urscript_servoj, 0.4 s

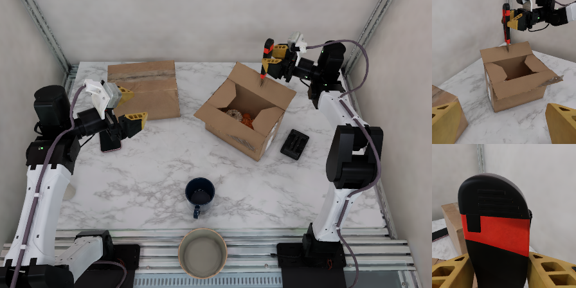R joints -1 113 87 22 -66 -4, 519 -176 302, 45 89 -3, 89 -45 2, 39. L joints 4 61 61 -21 57 18, 293 177 361, 54 -82 -18, -84 -55 0, 67. Camera -157 6 973, 49 -3 -87, -1 -100 3
servoj([-0.0249, 1.9690, 1.5155, 0.3874, -1.1556, -0.0722]) # right
rq_move(149) # right
servoj([0.0653, 1.0570, 1.0636, -0.3605, 0.9992, 0.3147]) # left
rq_move(73) # left

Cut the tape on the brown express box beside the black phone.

servoj([0.0216, 1.8652, 1.4793, 0.3144, -1.0955, -0.0437]) # right
rq_move(255) # right
rq_move(74) # left
